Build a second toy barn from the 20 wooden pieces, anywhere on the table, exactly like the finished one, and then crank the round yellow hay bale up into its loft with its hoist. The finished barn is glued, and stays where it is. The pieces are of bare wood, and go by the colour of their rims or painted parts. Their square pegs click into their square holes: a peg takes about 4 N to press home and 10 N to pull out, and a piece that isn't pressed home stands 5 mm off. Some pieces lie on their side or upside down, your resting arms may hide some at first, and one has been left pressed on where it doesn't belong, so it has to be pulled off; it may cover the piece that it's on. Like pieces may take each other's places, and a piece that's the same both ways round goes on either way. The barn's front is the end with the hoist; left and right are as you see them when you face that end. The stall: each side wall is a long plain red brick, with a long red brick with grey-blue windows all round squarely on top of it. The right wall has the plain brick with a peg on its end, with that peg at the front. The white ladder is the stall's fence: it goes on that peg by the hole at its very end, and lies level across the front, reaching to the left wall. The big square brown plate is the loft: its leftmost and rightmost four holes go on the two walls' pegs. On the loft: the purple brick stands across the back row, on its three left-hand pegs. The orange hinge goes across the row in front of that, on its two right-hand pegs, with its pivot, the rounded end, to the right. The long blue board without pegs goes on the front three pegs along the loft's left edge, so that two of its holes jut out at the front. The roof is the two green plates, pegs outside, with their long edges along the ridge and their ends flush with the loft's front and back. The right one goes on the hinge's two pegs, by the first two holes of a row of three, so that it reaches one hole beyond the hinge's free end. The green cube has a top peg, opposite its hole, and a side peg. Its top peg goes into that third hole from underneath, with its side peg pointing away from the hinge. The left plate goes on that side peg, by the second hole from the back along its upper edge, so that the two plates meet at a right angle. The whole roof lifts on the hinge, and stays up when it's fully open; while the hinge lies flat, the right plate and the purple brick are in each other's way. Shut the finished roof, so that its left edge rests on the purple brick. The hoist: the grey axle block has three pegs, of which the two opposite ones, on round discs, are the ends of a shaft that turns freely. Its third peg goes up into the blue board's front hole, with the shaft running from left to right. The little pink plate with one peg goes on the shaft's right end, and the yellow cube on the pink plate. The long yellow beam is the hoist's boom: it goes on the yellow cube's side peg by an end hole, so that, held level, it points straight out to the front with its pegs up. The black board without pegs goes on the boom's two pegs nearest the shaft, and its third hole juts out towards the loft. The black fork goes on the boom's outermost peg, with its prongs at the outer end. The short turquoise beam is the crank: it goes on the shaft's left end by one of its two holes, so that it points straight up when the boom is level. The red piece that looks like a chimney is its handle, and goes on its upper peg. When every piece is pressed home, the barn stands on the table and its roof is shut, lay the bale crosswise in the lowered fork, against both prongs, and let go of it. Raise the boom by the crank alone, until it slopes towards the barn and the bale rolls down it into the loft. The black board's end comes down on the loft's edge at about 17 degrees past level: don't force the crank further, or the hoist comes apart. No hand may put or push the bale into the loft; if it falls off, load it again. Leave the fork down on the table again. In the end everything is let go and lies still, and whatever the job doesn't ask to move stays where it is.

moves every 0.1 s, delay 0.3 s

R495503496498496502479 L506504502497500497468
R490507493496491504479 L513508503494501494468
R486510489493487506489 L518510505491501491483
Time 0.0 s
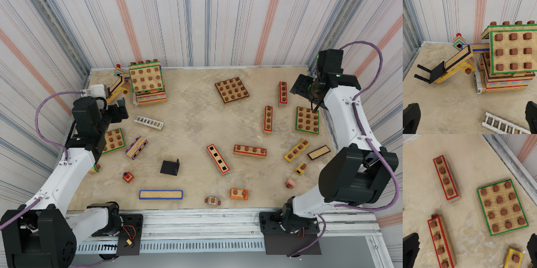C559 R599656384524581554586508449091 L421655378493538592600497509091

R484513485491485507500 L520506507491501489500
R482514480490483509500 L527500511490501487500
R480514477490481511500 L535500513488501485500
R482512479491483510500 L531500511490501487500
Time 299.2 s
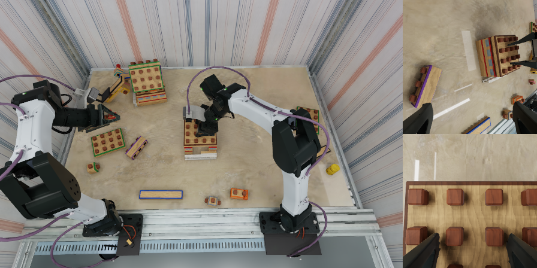C559 R497686364450587499498500600057 L429656357566567535574435485069

R507488502 L507505506490497501460
R510483501502497501500 L509508509486496502460
R513477501503497501500 L510509511483495503469
R517484499506494500500 L509510512483494504479
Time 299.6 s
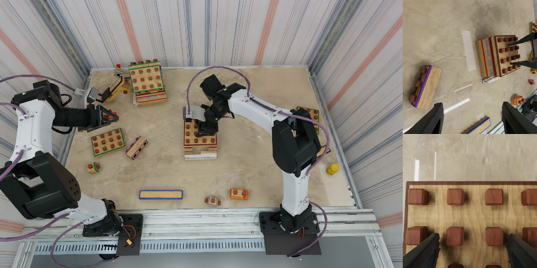C559 R497686364450587499497500600057 L429656357566567534574434487031

R520493494508490499500 L510510512484493505500
R522500489509488499500 L511510511484494505500
R524508487509487497500 L511510512484494506500
R528498487510485496500 L517513517482492508500
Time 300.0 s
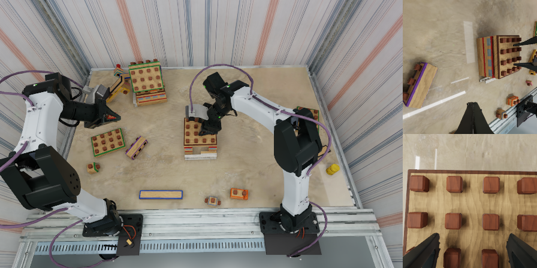C559 R501684365451587499494498600057 L434658361564572526576435497000

R533487484509484494500 L525516519479491510500
R529487484505487494500 L519514513482492508500
R520489486502492496500 L520515513483490510500
R511494490501497499500 L521517512482487511500
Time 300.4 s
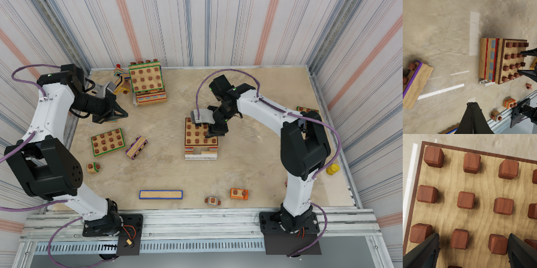C559 R507684363454589501481489598057 L441660366559579518579439508000

R506496494 L520515512484488511500
R505496495 L527517511485489512500
R505496495 L527519511485487513500
R505496495 L526518512486487514500
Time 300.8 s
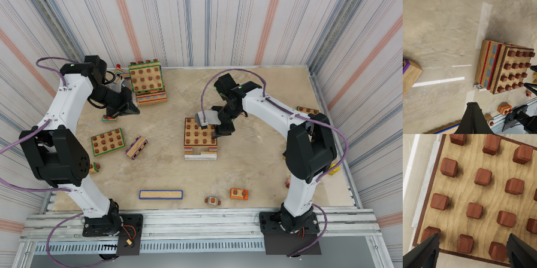C559 R510683361456590499475488596057 L448663370554584511581445519000

R506496494500499500460 L529520510487487514500
R507497493500498499460 L530521507488486515500
R508497492500498499462 L529521505489486516500
R512491491502493497482 L531520504491486516500
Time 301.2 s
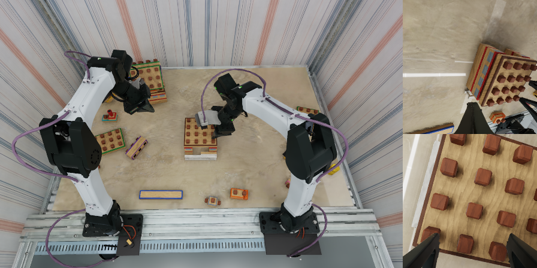C559 R510683361456590499475488596048 L460667375546589505584455530000

R516484490505489495495 L531521503493486516500
R518479490507486494500 L530521501493486515500
R507484491509485496500 L529521500495487514500
R497490494509486497500 L526519500497489513500
